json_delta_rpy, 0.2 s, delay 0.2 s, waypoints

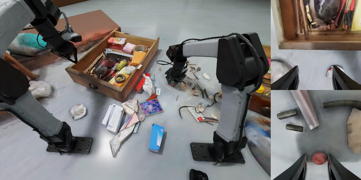R 375 -191 13, 0 0 -100, -65 -76 0, 34. L 341 348 228, 20 1 -98, -39 -91 -9, 52. Camera -86 -7 557, 60 7 -80, 6 -100 -4

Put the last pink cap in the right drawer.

{"right": {"position": {"x": -3.9, "y": -2.2, "z": -4.0}, "rotation": {"roll": -0.4, "pitch": 0.5, "yaw": 0.0}, "grip": 0.25}, "left": {"position": {"x": -0.3, "y": -0.4, "z": -0.1}, "rotation": {"roll": 0.2, "pitch": 0.2, "yaw": 0.0}}}
